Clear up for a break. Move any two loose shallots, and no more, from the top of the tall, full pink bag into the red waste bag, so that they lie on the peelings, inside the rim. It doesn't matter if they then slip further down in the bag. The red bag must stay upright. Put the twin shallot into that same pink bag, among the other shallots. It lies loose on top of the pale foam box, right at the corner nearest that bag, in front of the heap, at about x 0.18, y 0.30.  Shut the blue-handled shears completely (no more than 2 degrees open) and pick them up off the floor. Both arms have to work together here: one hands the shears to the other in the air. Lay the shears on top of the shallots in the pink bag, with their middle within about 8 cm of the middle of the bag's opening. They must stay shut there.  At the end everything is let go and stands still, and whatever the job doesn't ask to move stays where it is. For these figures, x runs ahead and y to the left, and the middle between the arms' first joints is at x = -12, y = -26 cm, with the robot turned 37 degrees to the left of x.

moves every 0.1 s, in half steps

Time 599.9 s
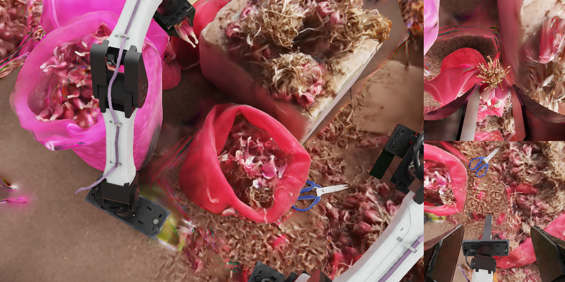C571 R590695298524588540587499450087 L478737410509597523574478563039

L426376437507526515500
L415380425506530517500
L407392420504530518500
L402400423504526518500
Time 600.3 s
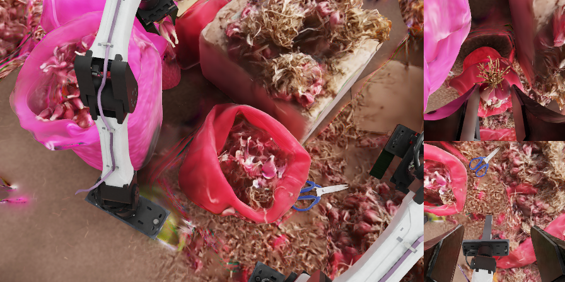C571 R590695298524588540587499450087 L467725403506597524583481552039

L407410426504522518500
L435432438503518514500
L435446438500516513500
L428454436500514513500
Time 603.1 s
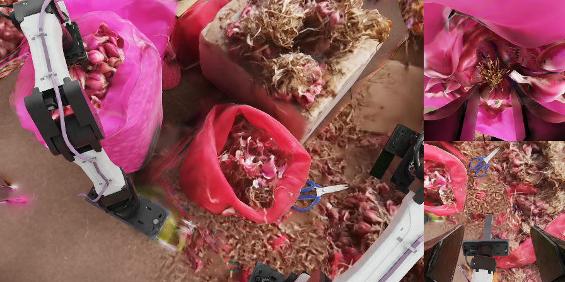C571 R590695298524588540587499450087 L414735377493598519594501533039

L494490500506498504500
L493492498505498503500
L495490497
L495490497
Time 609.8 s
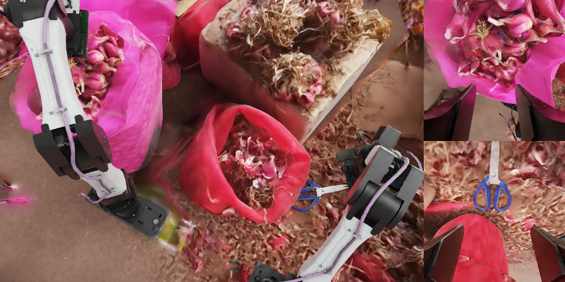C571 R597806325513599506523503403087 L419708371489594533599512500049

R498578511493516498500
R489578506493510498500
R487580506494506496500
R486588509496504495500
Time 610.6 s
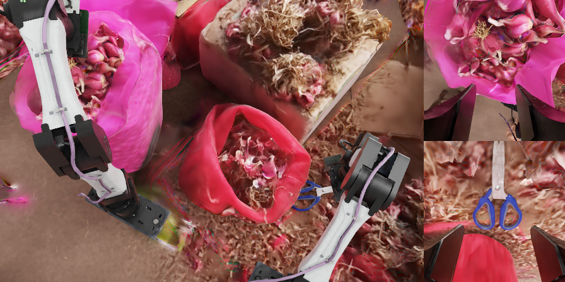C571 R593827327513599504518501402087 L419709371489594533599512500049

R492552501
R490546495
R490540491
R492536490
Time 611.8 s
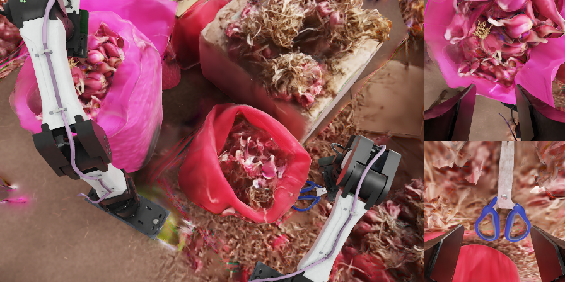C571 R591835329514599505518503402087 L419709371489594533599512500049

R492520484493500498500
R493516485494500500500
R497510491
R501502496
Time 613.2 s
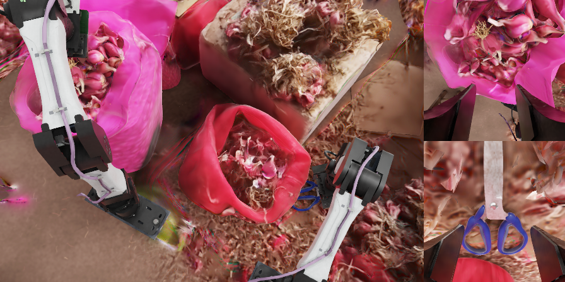C571 R588845325514599501517499402087 L419709371489594533599512500049

R500516506
R498516501
R499516503
R499518504
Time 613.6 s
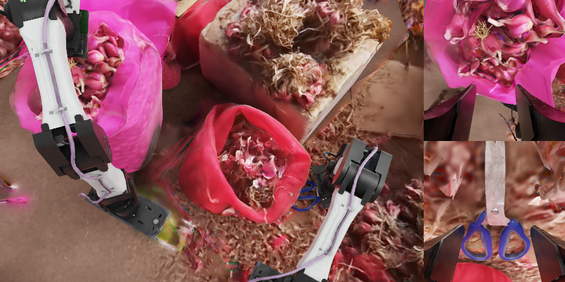C571 R589847325514599502517499402087 L419709371489594533599512500049

R499518503
R498518501
R499512503
R499508503
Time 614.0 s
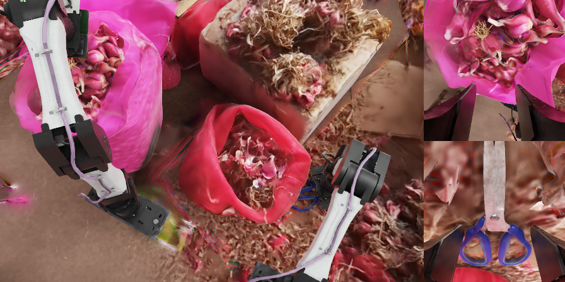C571 R588850325514599502517499402087 L419709371489594533599512500049

R499504504
R499502504
R499502504
hold
hold
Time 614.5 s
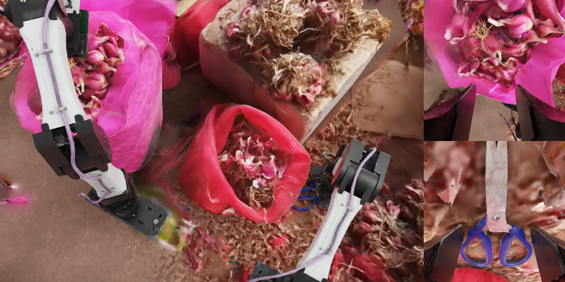C571 R589850325515599502518500402087 L419709371489594533599512500049

hold
hold
hold
R497502499500500500460
R499502498500500500460
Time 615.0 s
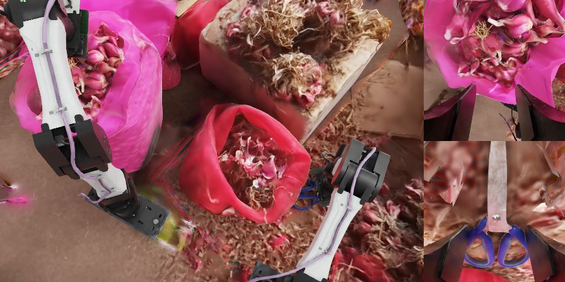C571 R589850326515599503518500402072 L419709371489594533599512500049

R499502496498500501460
R499502496498500501460
R499502496498500501460
R499502496498500501460
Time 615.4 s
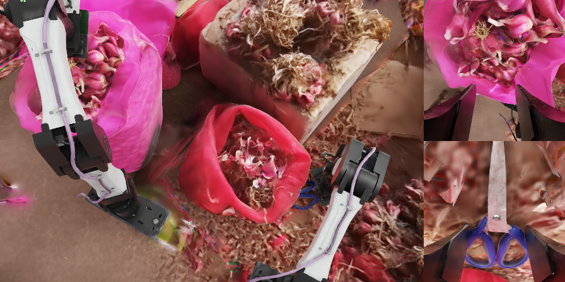C571 R589850326515599503518500402071 L419709371489594533599512500049

R499502496
hold
hold
hold
R499502496
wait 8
R507474496
R517444494
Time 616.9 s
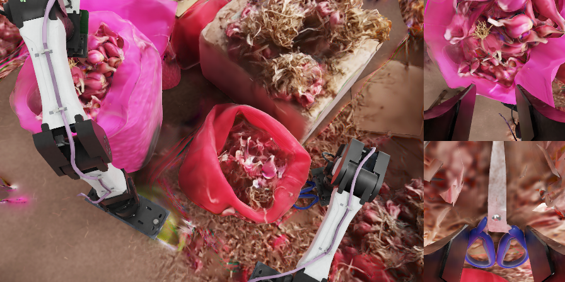C571 R589850326515599503518500402071 L419709371489594533599512500049

R519438494
R526412495
R546384510
R560362520507500496490
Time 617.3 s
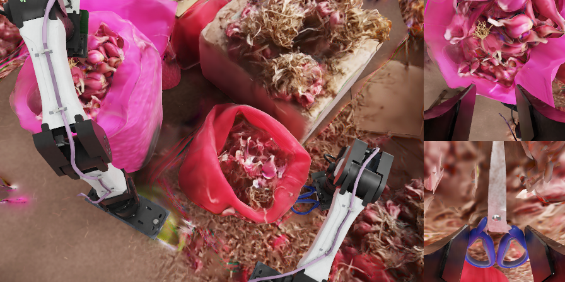C571 R588845321513599498517496402071 L419709371489594533599512500049

R556380528509500495490
R549382521509498497490
R539384508
R535374497
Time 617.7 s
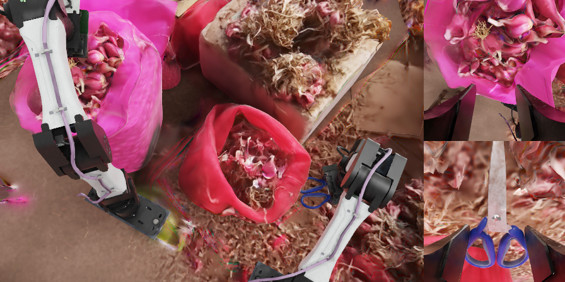C571 R594833323514599500517497401071 L419709371489594533599512500049

R533390504
R532384512520508502490 L526496502509496490500
R524380509531516504490 L554494505520490478500
R517368507541522507490 L574490507529484467500
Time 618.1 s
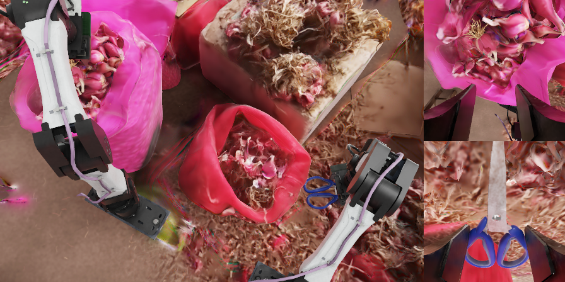C571 R596824321513599501514499401071 L421711371491594532600510501049

R524358528553526505490 L591474512538484462500
R527378548551522502490 L572464514536486469500
R524378553553520501490 L573464517535488467500
R519376549556520502490 L577470520534488463500
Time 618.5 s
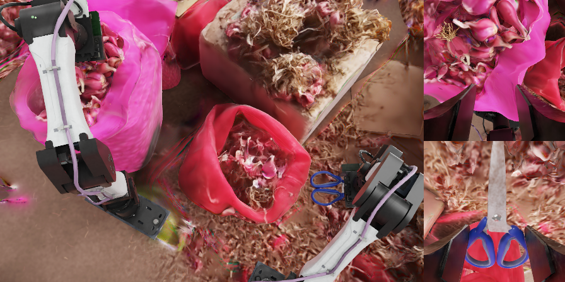C571 R598810320511598514501514401071 L432710371502590544599492510049

R515386539550516504490 L569474517529490467500
R520374540554516503490 L573468517530492464500
R524366547558518502490 L578464518531492460500
R518374540553514501490 L570468514528494463500
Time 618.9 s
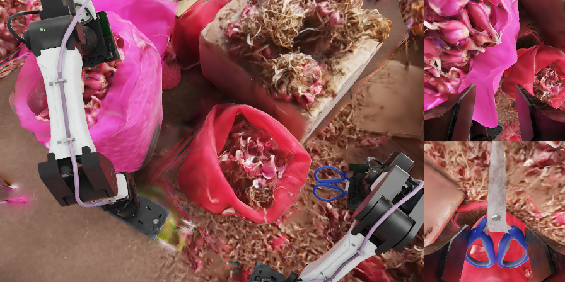C571 R598801319510596526492526404071 L440710372512586550597479514049

R519366542557514500490 L576466512527494461500
R517362545559512501490 L578464514528496459500
R512370540555510500490 L573464511525498462500
R509362545559506499490 L575462510526500459500
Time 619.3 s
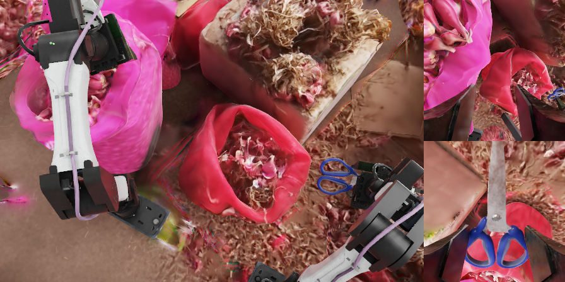C571 R599788321510590541482543411071 L450710372525578557590460515049

R502356550563504500490 L578462512525500456500
R496362546559502499490 L575464508524502458500
R492358551561498500490 L578462505521504457500
R486354558563492500490 L580458505521506457500
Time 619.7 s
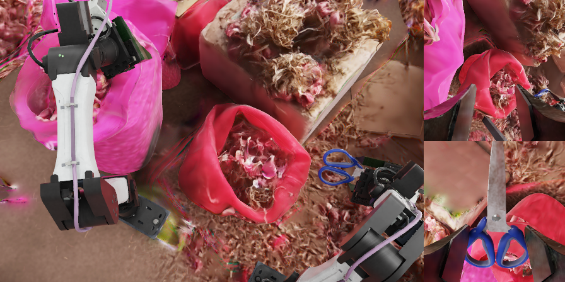C571 R597778324510584554478555419071 L458711372536571560583446515049

R481360555561490500490 L575460502520506459500
R473358558561486500490 L576460500519508458500
R464356561561482500490 L577460497519510456500
R461362560559480499490 L573460496517512456500
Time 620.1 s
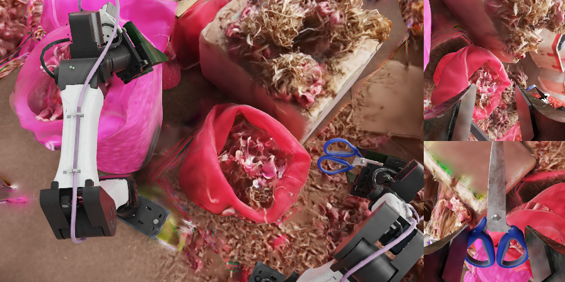C571 R594767330505572569475568431071 L469712371550562561571430512049

R453358560561476498490 L574458494515516457500
R445354561561472498490 L576456493514518455500
R447358556559472499490 L573456490516518459500
R445352555559468499490 L575458485513520458500
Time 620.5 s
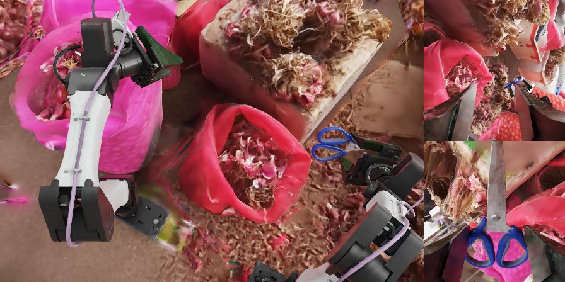C571 R587758337496561579476576440071 L478713370564552557558419510049

R442350553559466499490 L576456483511524458500
R455364543552470497490 L559454486512520466500
R463366540551474493490 L547454488513516470500
R460358543555470494490 L552460485511520469500
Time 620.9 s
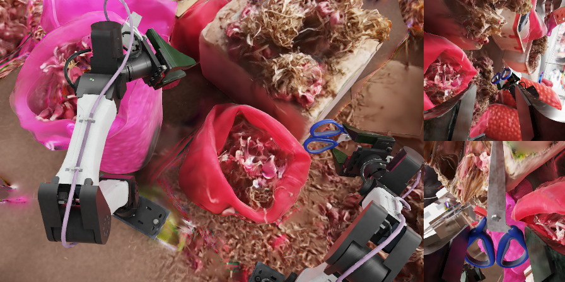C571 R581753340487554583476580445071 L485712368573544553547412507049

R448346553559462495490 L566470476505528465500
R456356545554466492490 L556468479505524471500
R464372536550470492490 L542466486506520475500
R456382532547468497490 L545468485504522473500
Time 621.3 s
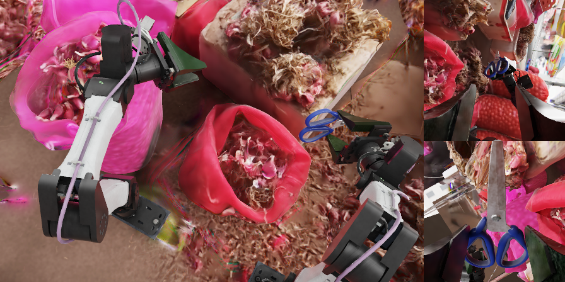C571 R576744347477542588480586454071 L493712366582535545536407506049

R441376539548460498490 L562476477500532468500
R443382536547460497490 L557480476499530473500
R436384534548456498490 L559478474497534472500
R431386532547452501490 L560472471498536469500
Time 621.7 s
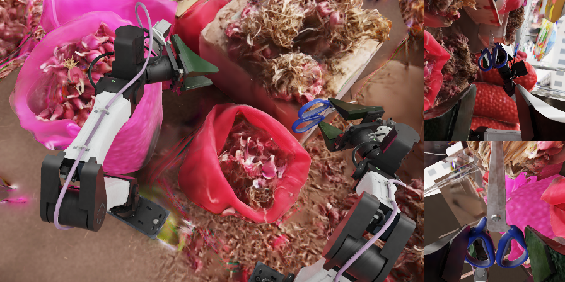C571 R568737353464531588482590460071 L501714364590528532526404508049

R441396524542458500490 L552472474500532475500
R432394525544454500490 L555476469495536474500
R427394521544450500490 L557472468495538474500
R442404515542458499490 L548474473499534477500
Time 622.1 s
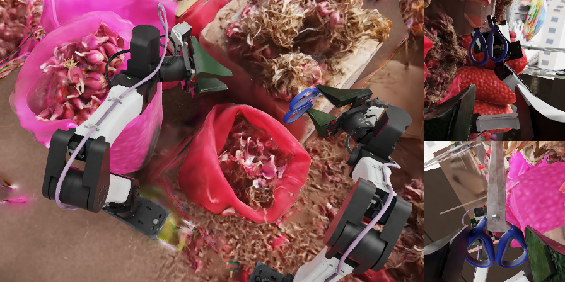C571 R560731360448521583484593466071 L509715361596520517518402512049

R436406511539456497490 L545476472497534478500
R441410505537456498490 L542472473497534480500
R442412509537456498490 L543474471498534482500
R453422499535464497490 L532472476501528485500
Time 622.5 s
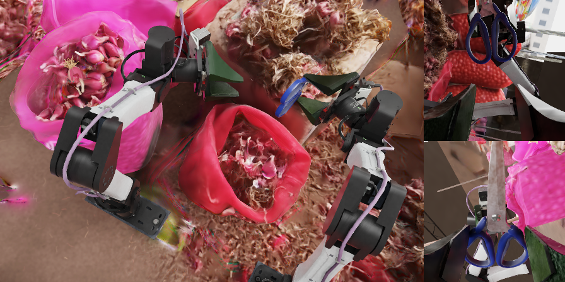C571 R552727364436514575486594470071 L516717358599515502514403518049

R459428491530468496490 L526462483506524485500
R465430489530470496490 L523460488508522485500
R466430494530472494490 L525462487506522487500
R466434493528472495490 L523468486504520488500
